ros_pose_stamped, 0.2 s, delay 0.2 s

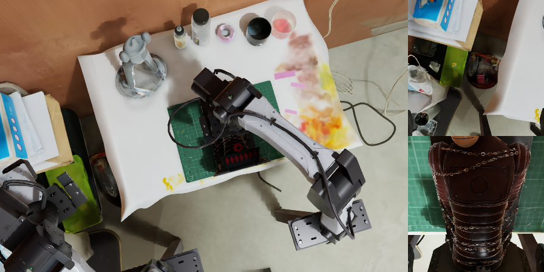R 303 -38 130, -10 1 -100, -1 -100 0, 97. L 254 369 321, 45 14 -88, 31 -95 1, 98. Camera 162 79 1157, 14 -5 -99, -28 -96 1
right_pose: {position: {x: 0.3028, y: -0.0380, z: 0.1303}, orientation: {x: -0.999, y: 0.003, z: 0.049, w: 0.003}}
right_gripper: {position: 0.0974}
left_pose: {position: {x: 0.2543, y: 0.3693, z: 0.3212}, orientation: {x: -0.958, y: -0.151, z: -0.239, w: 0.035}}
left_gripper: {position: 0.0981}

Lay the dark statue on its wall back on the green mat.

right_pose: {position: {x: 0.3021, y: -0.0416, z: 0.2025}, orientation: {x: -0.998, y: 0.011, z: -0.067, w: -0.002}}
right_gripper: {position: 0.0982}
left_pose: {position: {x: 0.2541, y: 0.3691, z: 0.3210}, orientation: {x: -0.959, y: -0.152, z: -0.238, w: 0.034}}
left_gripper: {position: 0.0982}
